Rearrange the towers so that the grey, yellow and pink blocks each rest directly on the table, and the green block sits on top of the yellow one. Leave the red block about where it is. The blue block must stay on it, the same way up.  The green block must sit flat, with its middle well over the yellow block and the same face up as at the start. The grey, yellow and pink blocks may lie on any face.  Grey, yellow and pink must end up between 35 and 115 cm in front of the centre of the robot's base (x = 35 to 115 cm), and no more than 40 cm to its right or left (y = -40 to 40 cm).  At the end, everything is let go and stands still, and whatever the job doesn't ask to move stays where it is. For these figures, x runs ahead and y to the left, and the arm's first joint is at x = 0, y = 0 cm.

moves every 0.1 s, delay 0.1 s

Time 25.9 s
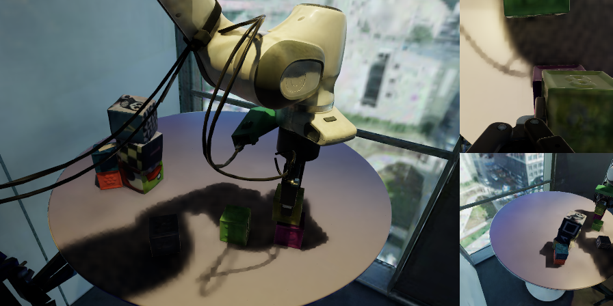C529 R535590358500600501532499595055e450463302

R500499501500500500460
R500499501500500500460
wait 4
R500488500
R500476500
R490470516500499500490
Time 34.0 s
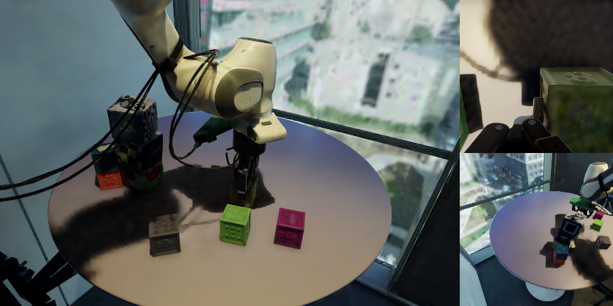C529 R516604387499600502533499595056e448471317

R498498499499500499460
R498498499500500500460
R499498499500499500460
R500498498
R501498499
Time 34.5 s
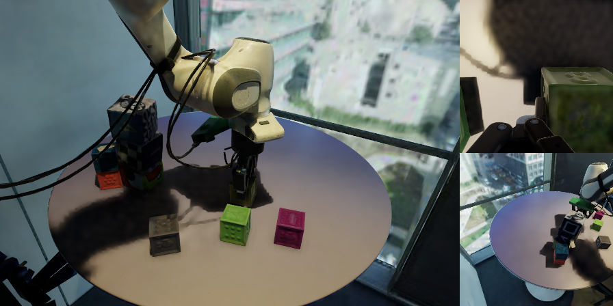C529 R515604387500600501533499594055e447471317

R501498499
hold
R501489499
R501479499500497500490
R505477502500496500490
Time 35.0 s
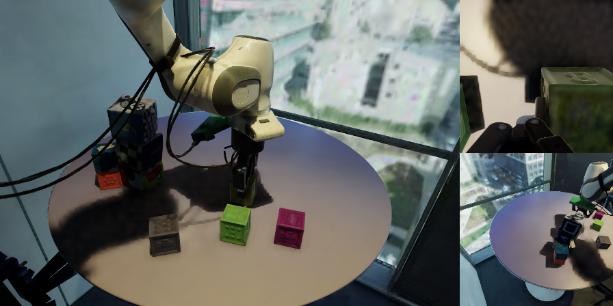C529 R515602388501600501533498595055e447470317

R507479503499495501490
R505495502498495502490
R504510501498496503490
R503518501499497503490
R503522501499498503490
